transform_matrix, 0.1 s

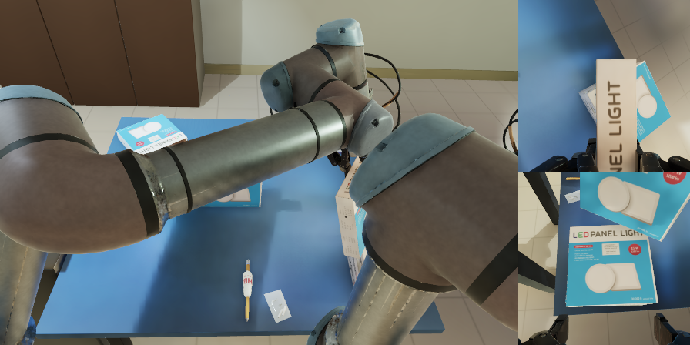R 377 -521 238, 2 34 -94, 100 -6 -1, 87. L 442 -285 295, -17 -29 -94, -49 -80 34, 37. Camera -116 -31 837, 72 -5 -69, -3 -100 4
right matrix: 0.063 0.998 0.017 0.377 0.937 -0.065 0.342 -0.521 0.343 -0.006 -0.939 0.238; gripper: 0.087
left matrix: 0.856 -0.490 -0.166 0.442 -0.518 -0.804 -0.292 -0.285 0.010 0.336 -0.942 0.295; gripper: 0.037

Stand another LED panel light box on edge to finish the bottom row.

right matrix: 0.063 0.998 0.016 0.378 0.948 -0.065 0.311 -0.524 0.311 -0.005 -0.950 0.247
left matrix: 0.747 -0.659 -0.088 0.448 -0.665 -0.741 -0.097 -0.278 -0.002 0.131 -0.991 0.303; gripper: 0.036
